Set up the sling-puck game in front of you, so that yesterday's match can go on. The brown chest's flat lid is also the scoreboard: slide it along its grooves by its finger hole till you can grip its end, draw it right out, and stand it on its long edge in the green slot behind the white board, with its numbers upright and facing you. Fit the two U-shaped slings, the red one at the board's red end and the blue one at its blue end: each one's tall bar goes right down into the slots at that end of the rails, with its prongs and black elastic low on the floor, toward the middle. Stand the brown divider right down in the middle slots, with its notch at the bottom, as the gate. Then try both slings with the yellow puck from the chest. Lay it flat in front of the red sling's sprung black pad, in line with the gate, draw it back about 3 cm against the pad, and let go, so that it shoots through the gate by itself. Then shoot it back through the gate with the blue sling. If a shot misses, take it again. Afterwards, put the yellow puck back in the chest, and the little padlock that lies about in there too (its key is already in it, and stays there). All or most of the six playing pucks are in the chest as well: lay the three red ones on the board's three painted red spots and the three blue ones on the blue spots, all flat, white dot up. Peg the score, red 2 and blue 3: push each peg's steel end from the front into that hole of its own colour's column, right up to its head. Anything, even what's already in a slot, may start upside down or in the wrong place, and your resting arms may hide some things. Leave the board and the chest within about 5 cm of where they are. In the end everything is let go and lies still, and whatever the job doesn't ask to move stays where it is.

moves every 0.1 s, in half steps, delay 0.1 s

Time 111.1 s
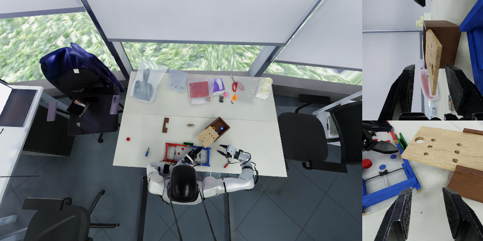C571 R563761291424548544551502586036e583709242 L536763293576504565497600497037e457757259

L512484486503506495500
L510484485505506496500
L509484487505506496500
L509484487505504496500
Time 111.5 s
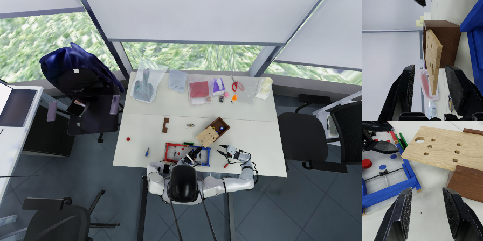C571 R564761291424548544551502586036e583709242 L536763293576504565497600497037e457757259

L511484488503504495500
L512484486503504495500
L512484486503506495500
L512486486503506495500
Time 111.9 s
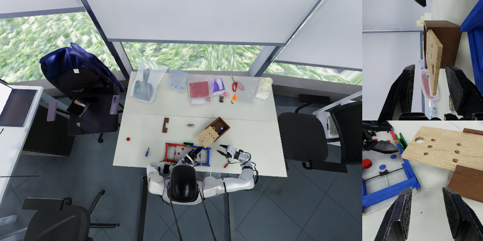C571 R564761291424548544551502586036e583709242 L536762293576503565497600498037e457757259

L510486485503506495500
L508486489503504495500
L509486487503504495500
L509486487502504497500
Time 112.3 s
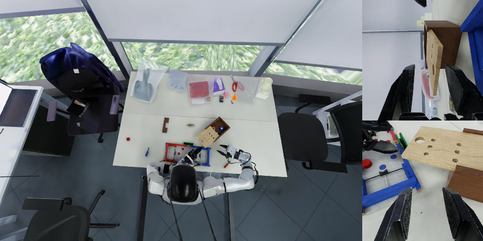C571 R564761291424548544551502586036e583709242 L536762293576503565498600498037e457757259

L511486488502504497500
L511486488502504497500
L512484486503506495500
L512482486503506495500
L514486490505506493509
L516490494503504495509
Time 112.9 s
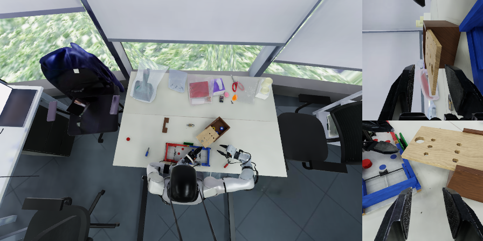C571 R564761291424548544551502586036e583709242 L536763293576504565497600498041e457757259

L518494495503504495505
L520494497503504495500
L520494497503506495500
L520494497503506495500
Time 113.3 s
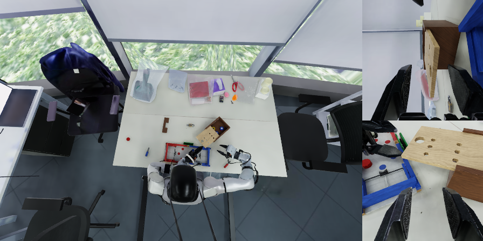C571 R564761291424548544551502586036e583709242 L537764294576503565497600498045e458757259

L521490498503506495500
L524488497503504495500
L524486497503504495500
L523486499503504495500
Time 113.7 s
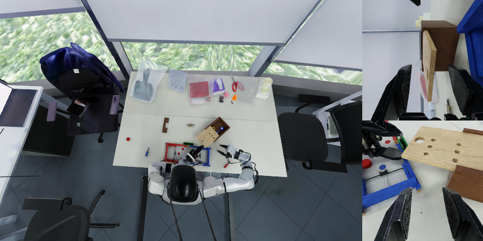C571 R564761291424548544551502586036e583709242 L539765295576503565498600498045e460757259

L524486500505506496500
L526486498503506495500
L521484495502506497500
L516484492502504497500
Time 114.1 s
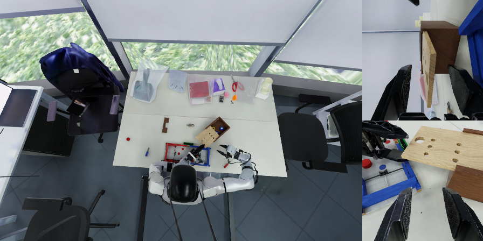C571 R564761291424548544551502586036e583709242 L541766297576503565498600498045e462757260

L512484489503504495500
L512482489503504495500
L512484486503506495500
L512484486503506495500
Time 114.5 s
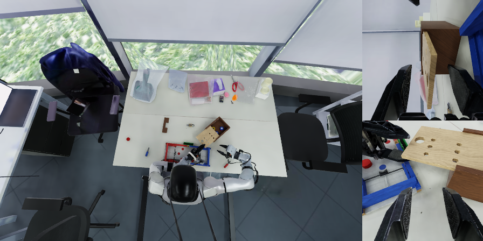C571 R564761291424548544551502586036e583709242 L541765297576503565497600498045e462757260

L512484486503506495500
L512484489503504495500
L512484489503504495500
L511484488502504497500
L511484488502506497500
L512484486503506495500
L514484488503506495500
L514484488503504495500
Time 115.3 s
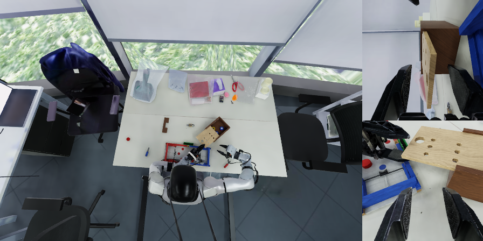C571 R564761291424548544551502586036e583709242 L541765297576503565497600498045e462757260

L514484488503504495500
L514484488503504495500
L512484486503506495500
L512484486503506495500
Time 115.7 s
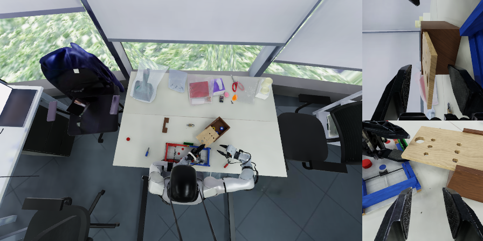C571 R564761291424548544551502586036e583709242 L541765297576503565498600498045e462757260

L512484486503506495500
L511484488502504497500
L511484488502504497500
L511484488502504497500
L512484486505506496500
L514484488505506496500
L514484488505506496500
L517482490506506495500
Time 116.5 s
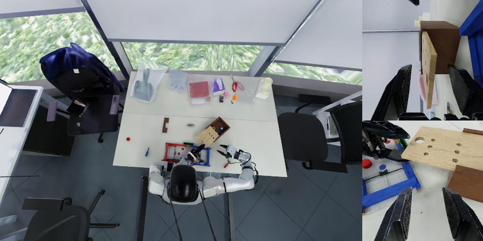C571 R564761291424548544551502586036e583709242 L541766297576504565497600498045e462757260

L524480490507506493500
L527480490506506495500
L527482492505506493500
L529482491505508493500
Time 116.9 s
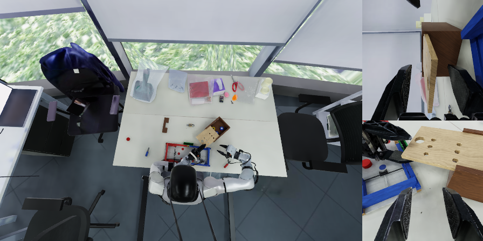C571 R564761291424548544551502586036e583709242 L543765297576502564498600499045e464757260

L527482490505508493500
L521482491506506495500
L515482489506506495500
L515482489505506496500
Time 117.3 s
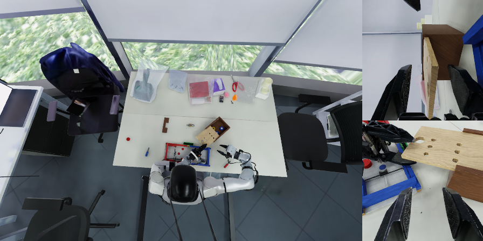C571 R564761291424548544551502586036e583709242 L544765298577501564499600500045e465757260

L514480488503506495500
L514482488503506495500
L514482488503506495500
L514484488503506495460
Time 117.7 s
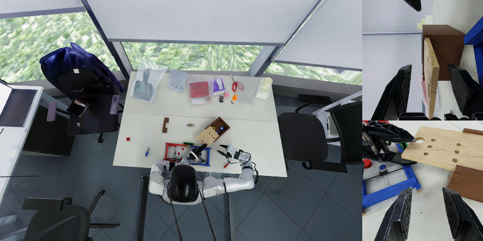C571 R564761291424548544551502586036e583709242 L544765298577501563499600500039e465757260

L514482488503504495460
L512482489503504495468
L511482488505504496487
L512484486505506496494
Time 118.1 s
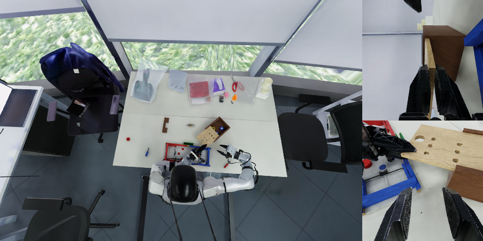C571 R564761291424548544551502586036e583709242 L545765298577501563499600500007e465757260

L512484486505506496494
L512484486505506496494
L511484488505504496494
L511484488505504496494
L511484488505504496494
L512484489503506495494
L512484489503506495494
L511484491503504495494
L510484490502504497494
L510484490502504497494
L510484490502504497494
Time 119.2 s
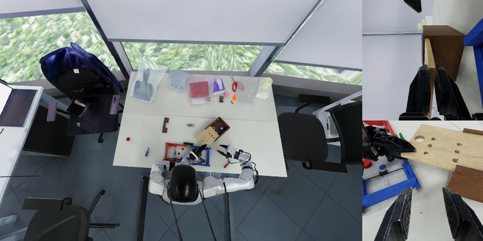C571 R564761291424548544551502586036e583709242 L545765298577501563499600500007e465757260

L511484491505504496494
L511484491505504496494
L510486490505504496494
L510486490505504496494
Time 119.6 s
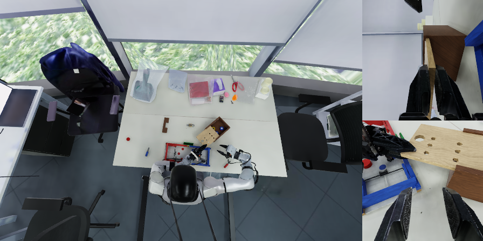C571 R564761291424548544551502586036e583709242 L545765298577501564499600500007e465757260

L510486490505504496494
L510486490503504495494
L510486490503504495494
L510486490503506495494
L509486491503504495494
L509488491502504497494
L509486491502504497494
L509486491503504495494
L509486491503504495494
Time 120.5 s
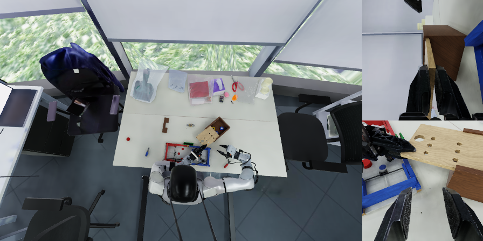C571 R564761291424548544551502586036e583709242 L545765298577501564499600500007e465757260

L509486491503504495494
L509488491503504495494
L509488491503504495494
L505488489503504495494
L503488485502504497494
L502488484502504497494
